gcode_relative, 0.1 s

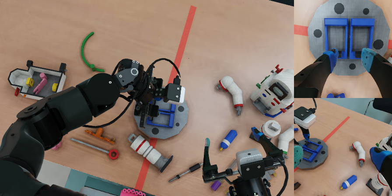R 243 -176 222, 86 44 -26, 47 -87 10, 95. L 313 8 72, 4 -35 -94, -99 -13 0, 33. Camera 60 -38 912, 30 9 -95, 28 -96 0

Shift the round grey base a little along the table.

T2 G91 G1 X1.6 Y-4.3 Z-6.8 A0.0 B0.0 C0.0 S31.6
